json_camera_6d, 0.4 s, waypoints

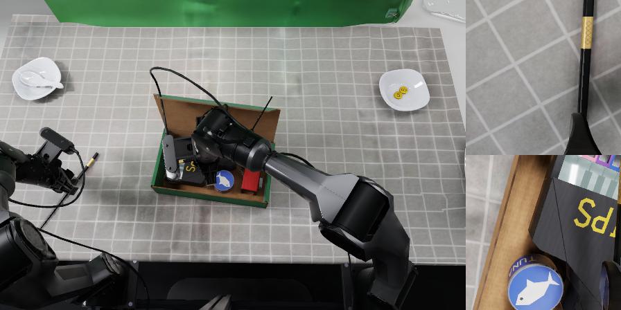R -70 6 795, -18 21 96, -17 -97 18, 6. L -397 56 842, 12 20 97, 84 50 -21, 27. Camera 856, -2 -34 -94
{"right": {"position": [-0.070, 0.006, 0.795], "rotation": [-0.968, 0.136, -0.213, -0.175, -0.969, 0.177], "gripper": 0.006}, "left": {"position": [-0.397, 0.056, 0.842], "rotation": [0.526, -0.844, 0.104, 0.842, 0.499, -0.206], "gripper": 0.027}}

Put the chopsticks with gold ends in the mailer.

{"right": {"position": [-0.071, 0.005, 0.795], "rotation": [-0.967, 0.135, -0.214, -0.174, -0.969, 0.176], "gripper": 0.000}, "left": {"position": [-0.404, 0.055, 0.842], "rotation": [0.505, -0.855, 0.114, 0.856, 0.480, -0.193], "gripper": 0.026}}
